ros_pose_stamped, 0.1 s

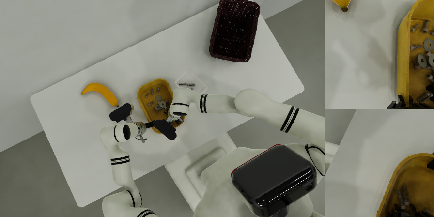R 299 61 16, -5 11 -99, 95 30 -2, 23. L 318 158 49, -7 -29 -95, -8 -95 29, 9. Camera 273 122 1007, 9 -5 -99, -53 -85 0
right_pose: {position: {x: 0.2993, y: 0.0605, z: 0.0160}, orientation: {x: -0.589, y: -0.806, z: -0.030, w: 0.054}}
right_gripper: {position: 0.0227}
left_pose: {position: {x: 0.3177, y: 0.1585, z: 0.0492}, orientation: {x: 0.988, y: -0.045, z: -0.031, w: 0.147}}
left_gripper: {position: 0.0089}

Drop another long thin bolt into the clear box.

right_pose: {position: {x: 0.2992, y: 0.0606, z: 0.0154}, orientation: {x: -0.589, y: -0.806, z: -0.031, w: 0.054}}
right_gripper: {position: 0.0014}
left_pose: {position: {x: 0.3178, y: 0.1586, z: 0.0491}, orientation: {x: 0.988, y: -0.045, z: -0.032, w: 0.147}}
left_gripper: {position: 0.0049}
